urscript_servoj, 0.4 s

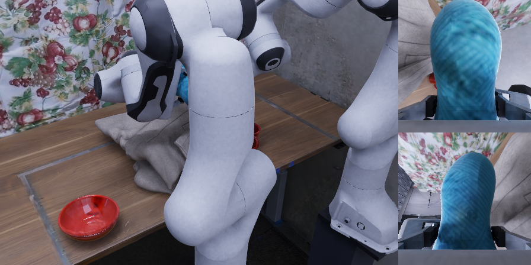R joints 1 -7 10 -146 106 124 -10, 479 -39 308, 39 88 -29, -1 -31 -95, 78. L joints 10 3 -17 -134 -83 108 90, 484 20 305, 2 -96 -28, 0 -28 96, 74. Camera -455 628 856, 69 -49 -54, -58 -82 0
servoj([0.0164, -0.1292, 0.1723, -2.5430, 1.8536, 2.1676, -0.1673]) # right
rq_move(0) # right
servoj([0.1738, 0.0605, -0.2923, -2.3373, -1.4561, 1.8868, 1.5748]) # left
rq_move(13) # left

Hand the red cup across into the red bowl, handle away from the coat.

servoj([-0.0335, -0.2071, 0.1123, -2.5775, 1.6647, 2.1097, -0.0732]) # right
servoj([0.2237, -0.0094, -0.2338, -2.3909, -1.4582, 1.9618, 1.4914]) # left
rq_move(145) # left
